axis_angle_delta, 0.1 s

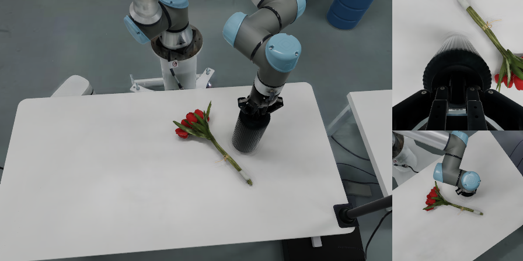R 350 458 202, 0 0 -100, 43 -90 0, 19. Camera 825 457 976, -40 -17 -90, -41 91 1

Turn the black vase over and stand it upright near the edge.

position: 0.0 0.0 5.1; rotation: 0.82 -0.37 -0.44 0.1; gripper: 4.0
